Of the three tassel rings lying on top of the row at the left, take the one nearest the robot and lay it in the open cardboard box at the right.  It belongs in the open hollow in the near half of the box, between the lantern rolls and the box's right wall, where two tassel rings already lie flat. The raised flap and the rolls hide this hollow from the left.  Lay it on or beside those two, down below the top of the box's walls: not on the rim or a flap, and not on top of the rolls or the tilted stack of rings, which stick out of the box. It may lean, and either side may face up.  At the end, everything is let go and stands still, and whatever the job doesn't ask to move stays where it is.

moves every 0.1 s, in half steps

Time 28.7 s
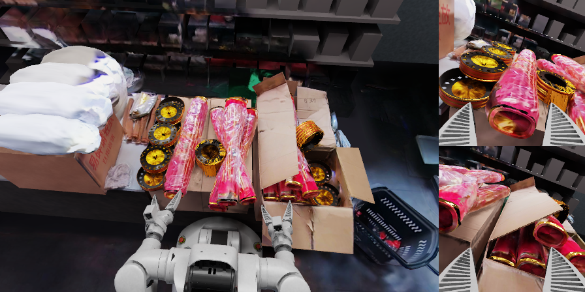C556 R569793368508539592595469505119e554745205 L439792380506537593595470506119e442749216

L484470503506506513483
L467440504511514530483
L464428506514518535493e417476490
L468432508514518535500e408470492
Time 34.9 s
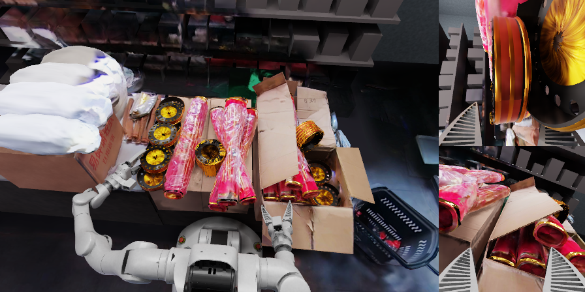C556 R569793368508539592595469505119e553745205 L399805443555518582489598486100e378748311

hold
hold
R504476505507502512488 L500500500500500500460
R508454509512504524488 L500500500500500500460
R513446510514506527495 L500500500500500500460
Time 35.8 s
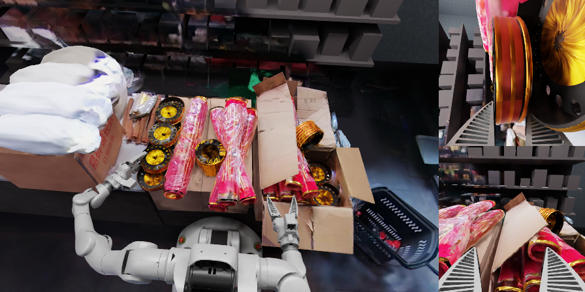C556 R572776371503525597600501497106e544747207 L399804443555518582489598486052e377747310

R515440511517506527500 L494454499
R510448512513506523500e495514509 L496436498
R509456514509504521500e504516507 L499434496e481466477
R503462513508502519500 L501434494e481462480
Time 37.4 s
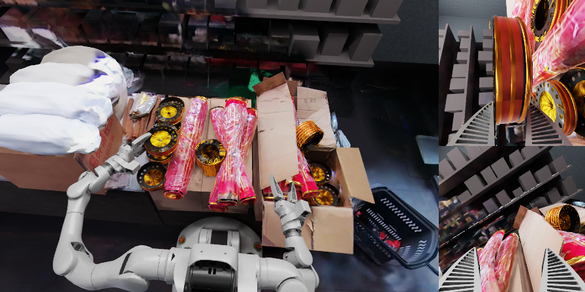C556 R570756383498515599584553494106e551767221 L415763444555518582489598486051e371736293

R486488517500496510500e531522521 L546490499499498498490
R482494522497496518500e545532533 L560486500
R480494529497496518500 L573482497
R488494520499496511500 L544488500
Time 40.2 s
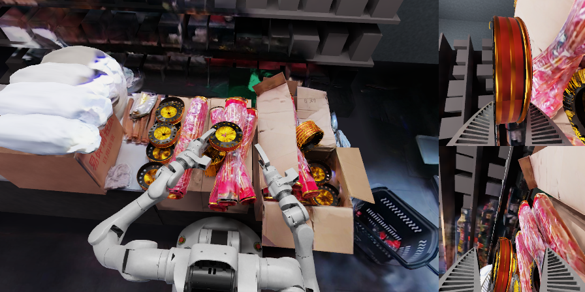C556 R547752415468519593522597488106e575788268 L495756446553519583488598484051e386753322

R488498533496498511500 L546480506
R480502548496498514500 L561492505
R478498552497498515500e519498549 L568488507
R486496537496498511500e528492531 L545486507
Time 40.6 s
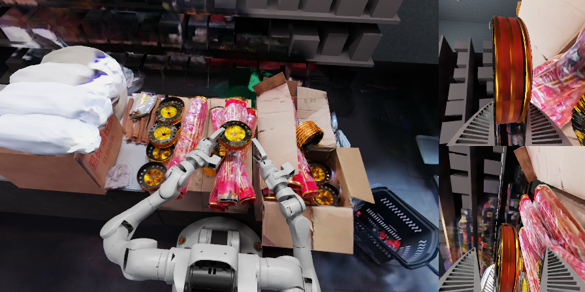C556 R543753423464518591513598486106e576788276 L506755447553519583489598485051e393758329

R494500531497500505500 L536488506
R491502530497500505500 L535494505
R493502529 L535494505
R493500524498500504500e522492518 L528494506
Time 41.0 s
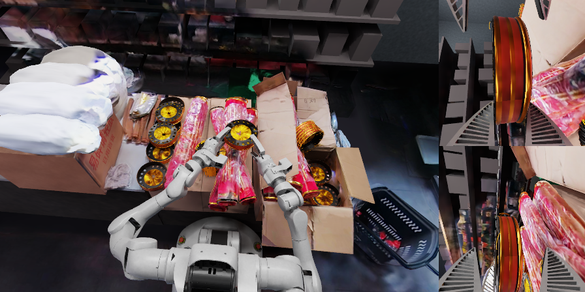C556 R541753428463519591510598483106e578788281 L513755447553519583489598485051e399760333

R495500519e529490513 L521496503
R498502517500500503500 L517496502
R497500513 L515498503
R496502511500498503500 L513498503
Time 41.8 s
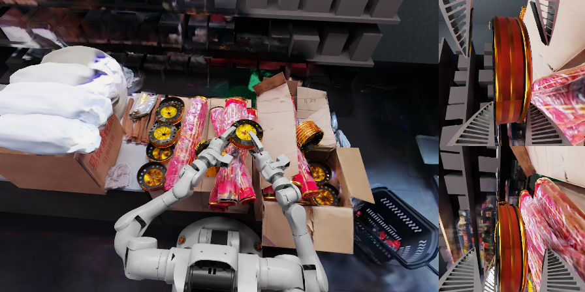C556 R539754433462519591507598483106e583786285 L519754448553518583489598485051e404762337

R501500504 L503498503
hold
hold
hold
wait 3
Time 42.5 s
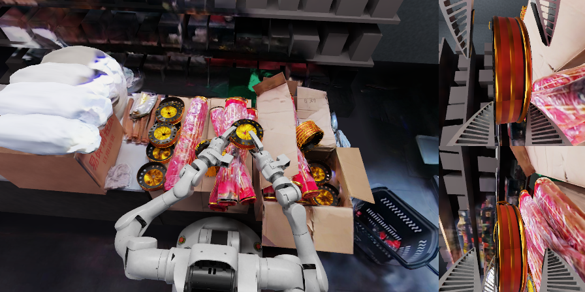C556 R539754433462519590507598482106e583786285 L519754448553518583489598485051e404762337

R500502500500500500460
R500502500500500500460
R500500500500500500460
R500500500500500500460
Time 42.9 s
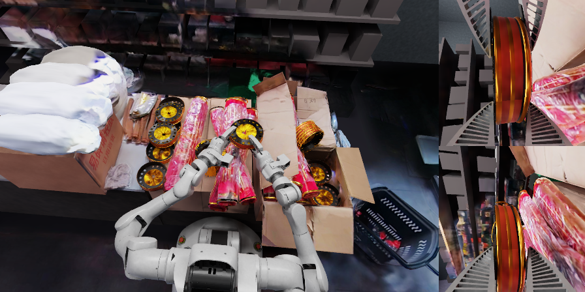C556 R539754433462520590507598482052e583786285 L519754448553518583489598486051e404762337

R499498498501500502460
R499498498501500502460
R500498500500500500460
R500498500500500500460
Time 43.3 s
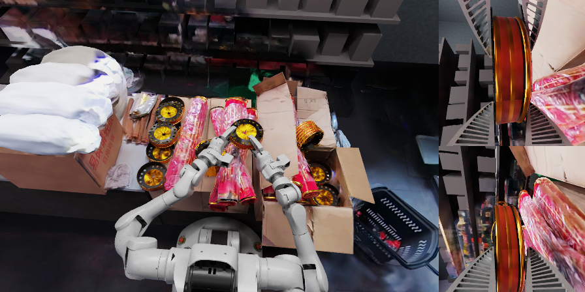C556 R539754433462519590507598482050e583786285 L519754448553518583489598486051e404762337

hold
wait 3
L502500499500500500540
L502500499500500500540
L500500500500500500540
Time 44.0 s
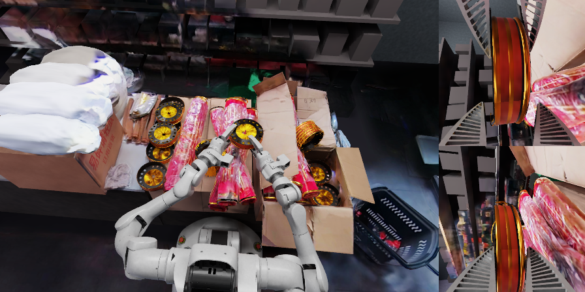C556 R539754433462519590507598482050e583786285 L519754448553518583489598485082e404762337

L500500500500498500518
L500500500500498500509
hold
hold
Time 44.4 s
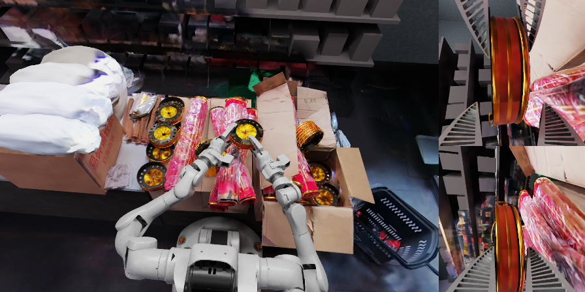C556 R539754433462519590507598482050e583785285 L519755448552518583489598485099e404762337

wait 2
R523500494 L484498477
R548500489 L469498453
R560512487499502498490 L465502451
R565516488496506498490 L471502459
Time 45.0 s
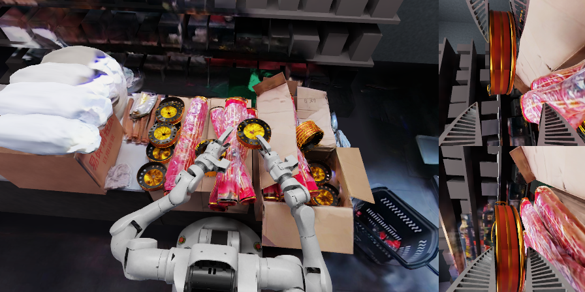C556 R548752432463518591506598483050e586784282 L515753441553518583489598486099e400762332

R567516487496508498490 L474498465
R542516491496506498490e525488477 L481500477
R542516491496506498490e525486477 L482496478
R562512490496508498490 L477486475
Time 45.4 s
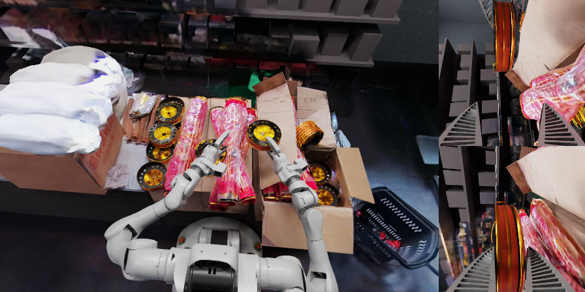C556 R562753430469520593505598481050e590782278 L511751434552518583489598486099e396762328

R569512487496510498490 L477484469
R545514492496506498490 L485494479
R544516490494506499490 L492502491
R561512489496508498490 L496504498
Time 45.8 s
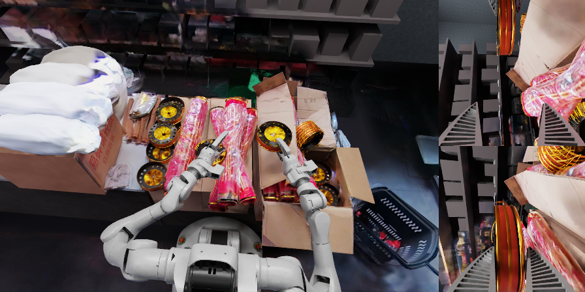C556 R574753428475521594505598479050e592781275 L508749431552518583489598486099e393760326

R569514490496508498490e519484476 L499504498
R545514492497506500490e520486481
R546514493496506498490
R562512490494508499490
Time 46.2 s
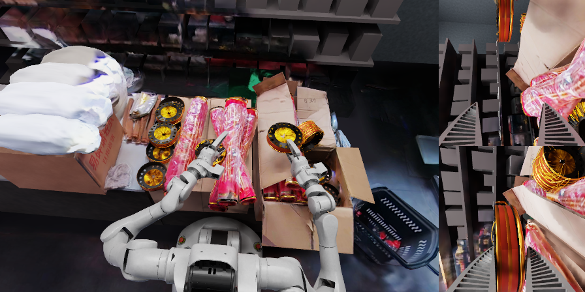C556 R584753427479522595504597478050e595779272 L508749431552518583489598486099e393760326

R571514488494510499490
R545514492497506500490
R546516493496506498490
R562516490494508499490e517486486
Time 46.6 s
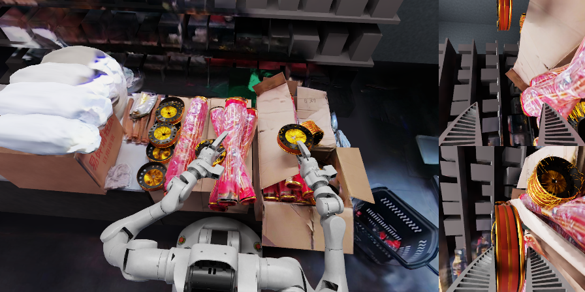C556 R596754425485524596503597476050e596778270 L508749431552518583489598485099e393760326

R569518490494510499490e520482483
R548516492494508499490
R549516493494508499490
R563518492494510499490
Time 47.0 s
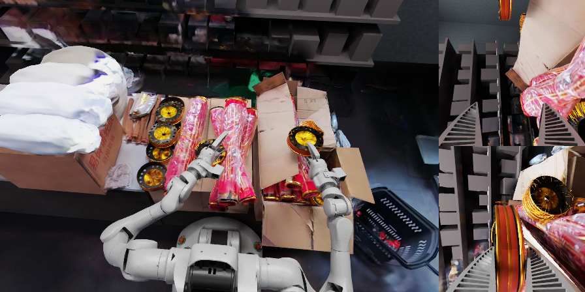C556 R610756423493527596501596473050e599775268 L508749431552518583489598485099e393760326

R572522490493510501490
R548518492494506499490e517484489
R548518492494506499490e518482488
R562522490492510499490
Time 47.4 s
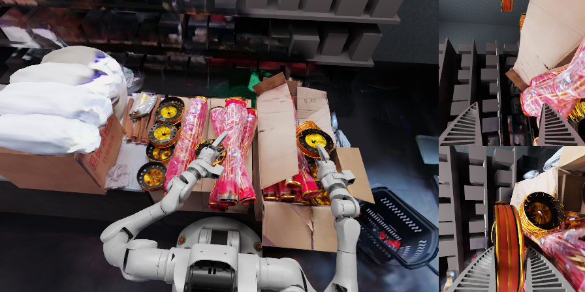C556 R621759422498530595499595470050e601773267 L508749431552518583489598485099e393760326

R572524490492512499490
R549518493494508499490
R549524493493508501490
R562528490490510500490e521478493
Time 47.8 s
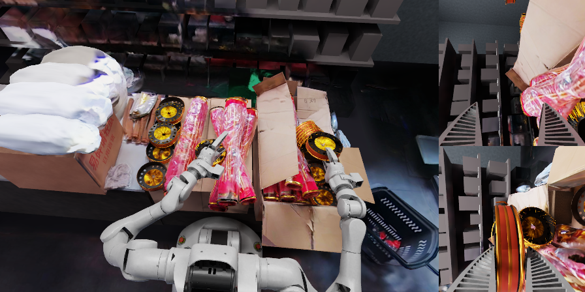C556 R633762420504535594496594466050e603771267 L508749431552518583489598485099e393760326

R572528490490512500490e523474494
R549522493493508498490
R543530496493506498490
R554542497492508499490
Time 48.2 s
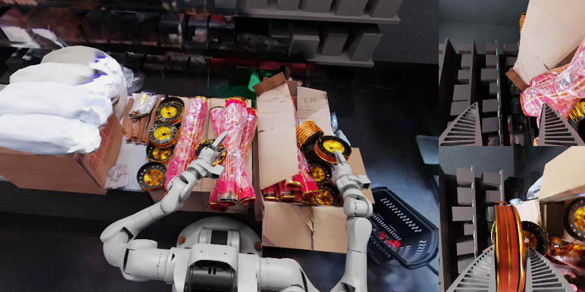C556 R644767419510539591494592461050e606768267 L508749431552518583489598485099e393760326

R561550496490510500490
R541530500492508499490
R527540504492506499490e511486501
R524560507492504499490e510488502
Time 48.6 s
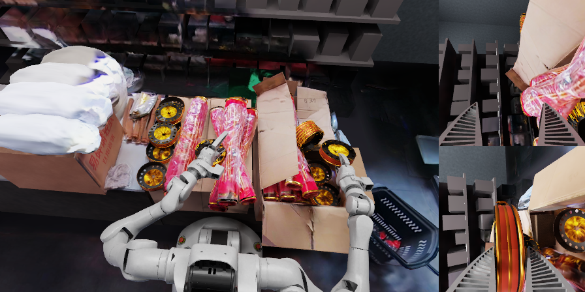C556 R651774419514543589491590457050e608767269 L508749431552518583489598485099e393760326

R527572504490506500490
R521550503493504501490
R514534507496502498490
R506538508496502498490
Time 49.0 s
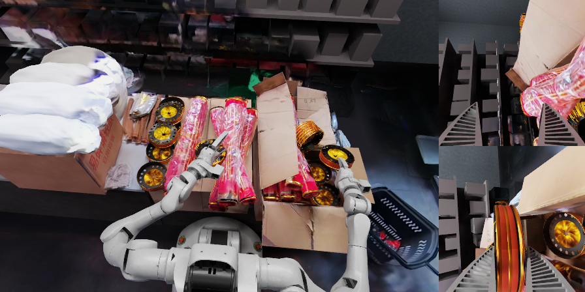C556 R654785420516548586489588453050e608766270 L508749431552518583489598485099e393760326

R505536506
R508528504497502500490
R507526502
R505520503496500498490
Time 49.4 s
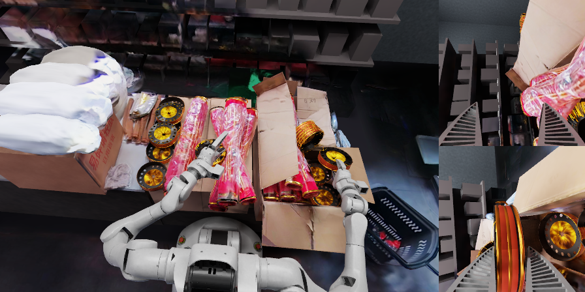C556 R654792422516550585488587452050e608767271 L508749431552518583489598485099e393760326

R504516502
R504514502
R503516500
R501514502497500500490
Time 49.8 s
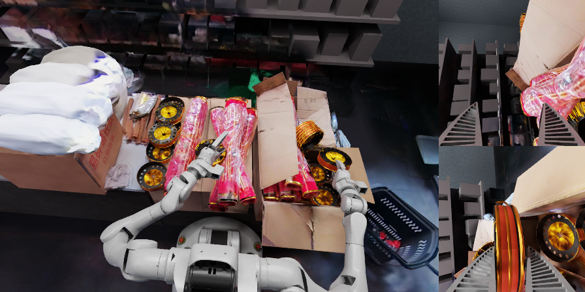C556 R655794422517550585488586451050e608767271 L508749431552518583489598485099e393760326

R501516502
R503512500
R503508500
R502504499
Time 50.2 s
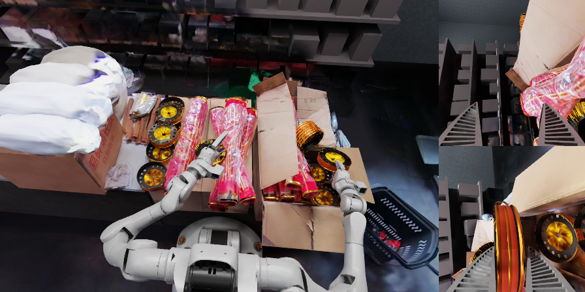C556 R655795422517551584488586450050e608768272 L508749431552518583489598485099e393760326

R502504499
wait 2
R498532510497500497490
R492560519
R498552520497502500490
R502550519
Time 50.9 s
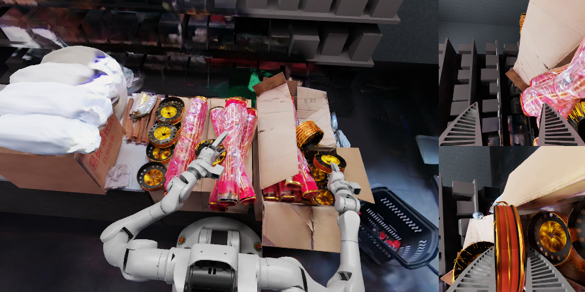C556 R653806425517553583489585448050e606769275 L508749431552518583489598485099e393760326

R502556522
R500552518
R500552516500502500490
R501558514
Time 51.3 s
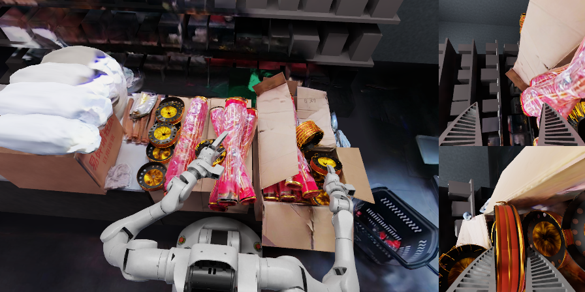C556 R653819429518553583489585448050e604772278 L508749431552518583489598485099e393760326

R502554512
R501528507
R499524506
R499530506
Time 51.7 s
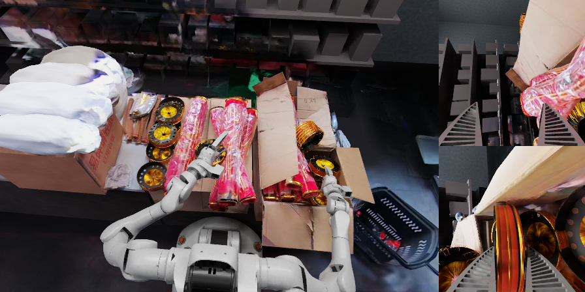C556 R653825430518553583489585448050e602773281 L508749431552518583489598485099e393760326

R501530504
R501522504
R498518504e487510513
R497516503e488510510
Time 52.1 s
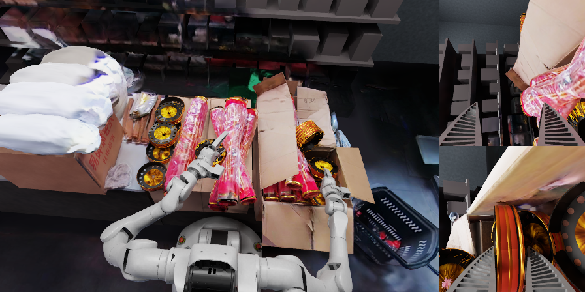C556 R654831430518553583489585448050e600775283 L508749431552518583489598485099e393760326

R497512503
R500510503
R498512501
R498514501
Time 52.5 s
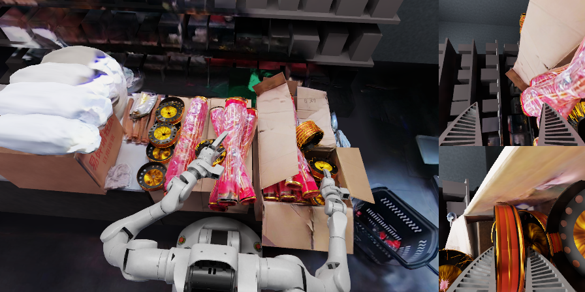C556 R654833431518553583489585448050e600776284 L508749431552518583489598485099e393760326

R498512501
R498506501
R498502501
R497502500
R496504501
R497504500
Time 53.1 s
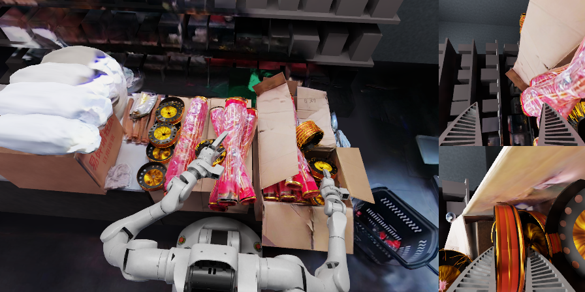C556 R654833431518553583489585448050e599776284 L508749431552518583489598485099e393760326

hold
hold
hold
R500502500498500501540
R500502500498500501540
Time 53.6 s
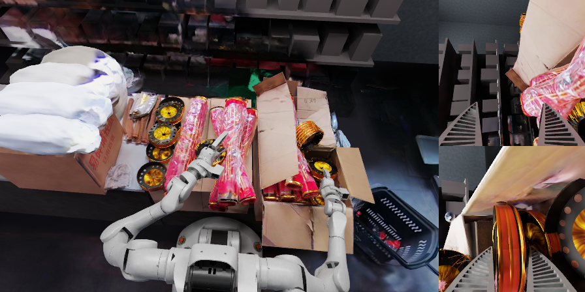C556 R654834431518553583489585448068e599776285 L508749431552518583489598485099e393760326

R500500500500500500540
R501496502500500500528
R500496500500500500518
R500498500500500500508
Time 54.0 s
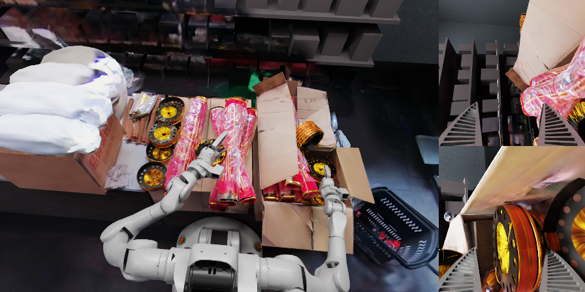C556 R653834431518554583489584448106e599776284 L508749431552518583489598485099e393760326

hold
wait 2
R500500490
R496500480496500501500
R495502475494500502500
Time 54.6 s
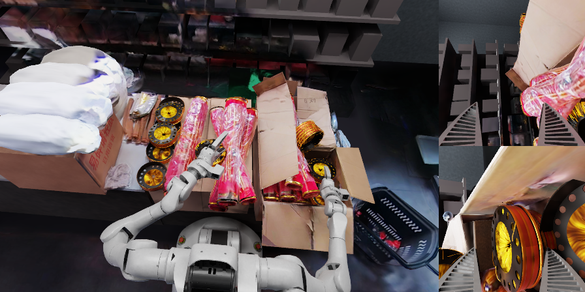C556 R653834429518555582488584447107e600776283 L508749431552518583489598485099e393760326

R495500475496502501500
R493492467496502501500
R490482459494500502500
R488460453
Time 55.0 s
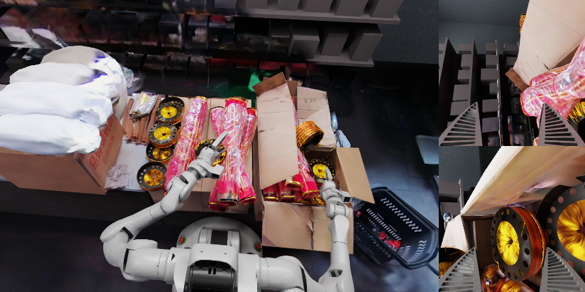C556 R652829422517557580487582444107e601774276 L508749431552518583489598485099e393760326

R488440450
R486426452
R485416453e502490452
R484406456e501490460
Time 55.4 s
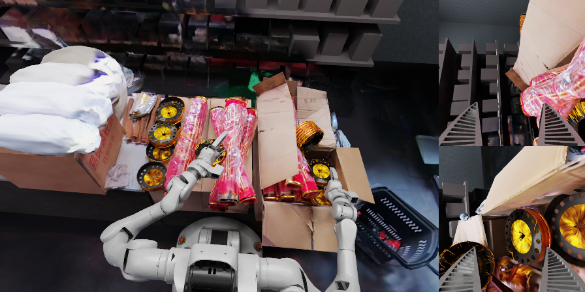C556 R650810414518558580487582444107e603771266 L508749431552518583489598485099e393760326

R483404457
R487448475
R492494491
R499506496
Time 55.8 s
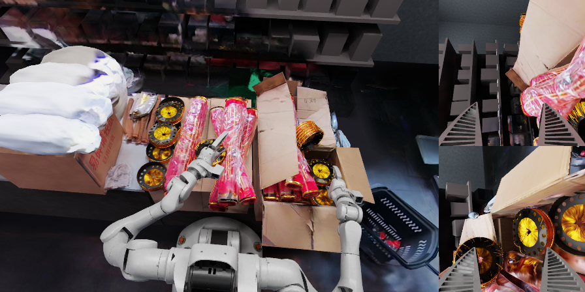C556 R649801410517558580487582444107e604769262 L508749431552518583489598485099e393760326

R499504498
R499504498
hold
hold
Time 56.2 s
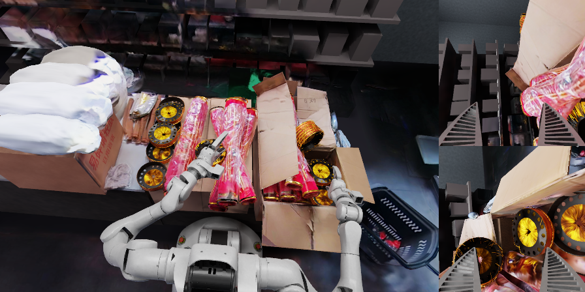C556 R649801409517558580487582444107e604770262 L508749431552518583489598485099e393760326

hold
hold
hold
hold
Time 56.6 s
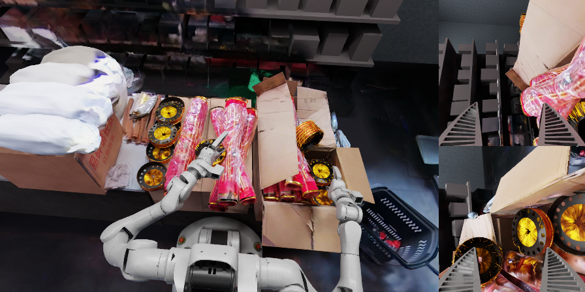C556 R649801409517558580487581444107e604770262 L508749431552518583489598485099e393760326

hold
hold
hold
hold
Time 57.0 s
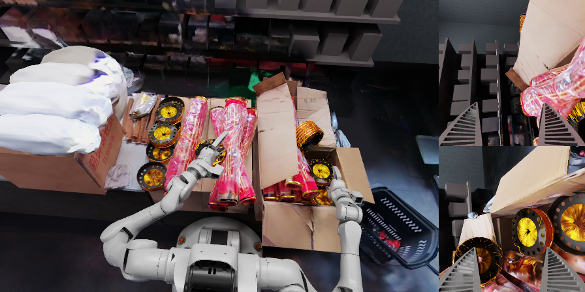C556 R649801409517558580487581444107e604770262 L508749431552518583489598485099e393760326

done
